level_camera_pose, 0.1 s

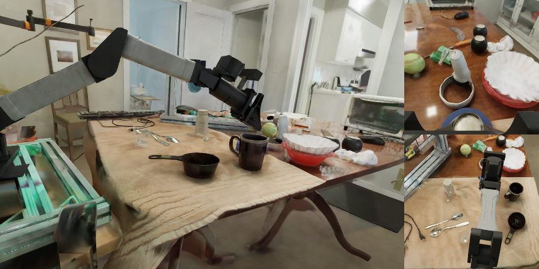R 184 144 727, 85 44 30, 32 1 -95, 43. Camera 232, 2 25 97, 100 -8 0
R546536432585544530532501405043

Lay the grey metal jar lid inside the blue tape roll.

R547541432584545529532501405036
